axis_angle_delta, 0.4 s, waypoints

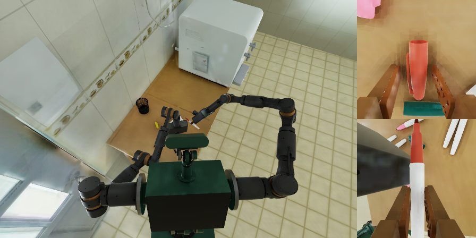R 455 -85 137, -8 58 -81, 61 -61 -50, 10. L 428 23 17, 1 -1 -100, -17 99 -1, 26. Camera -119 46 1204, 49 -3 -87, -5 -100 1

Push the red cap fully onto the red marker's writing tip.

right position: 0.1 -0.1 -0.3; rotation: -0.90 -0.28 0.33 0.6; gripper: 0.0
left position: 0.0 0.0 -0.4; rotation: 0.40 0.91 -0.14 0.1; gripper: 2.6
